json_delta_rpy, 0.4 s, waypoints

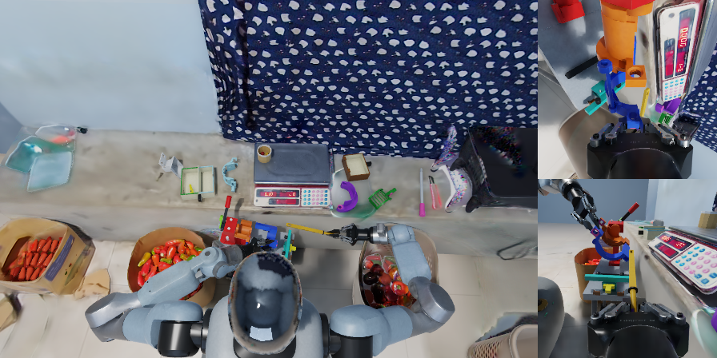R 451 -249 12, 14 93 -35, 99 -13 5, 11. L 367 -5 91, 46 -67 -58, 63 -21 74, 22. Camera -88 -12 1334, 52 2 -85, 4 -100 0

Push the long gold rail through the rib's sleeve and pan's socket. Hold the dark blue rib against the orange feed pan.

{"right": {"position": {"x": -0.4, "y": 0.0, "z": 0.2}, "rotation": {"roll": -0.1, "pitch": 0.0, "yaw": -0.1}, "grip": 0.00}, "left": {"position": {"x": -1.8, "y": 6.6, "z": -0.5}, "rotation": {"roll": -0.2, "pitch": 0.7, "yaw": -0.5}, "grip": 0.00}}
